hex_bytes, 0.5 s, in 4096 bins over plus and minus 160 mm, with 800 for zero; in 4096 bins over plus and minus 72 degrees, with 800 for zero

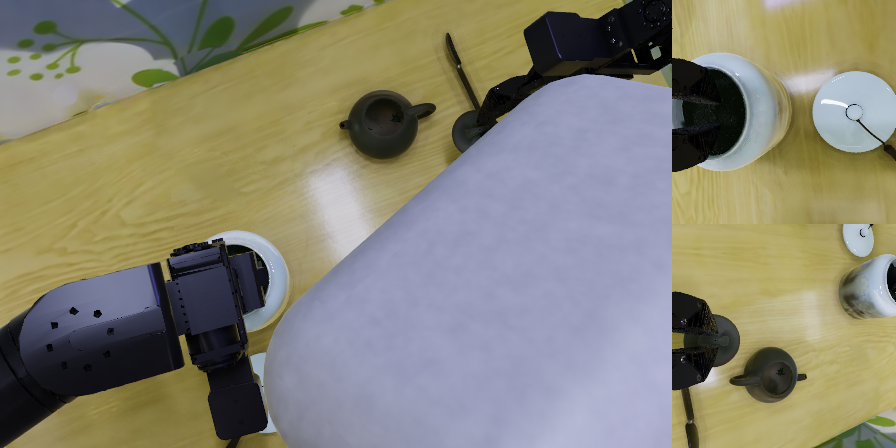R 180 767 243, -51 85 -13, -24 0 97, 9. L -123 789 65, -7 99 15, -97 -3 -22, 19. Camera 879, 0 99 16, 100 0 0

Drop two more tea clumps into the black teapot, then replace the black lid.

800800800800800800FFF8097FE6F08047FE7FED84
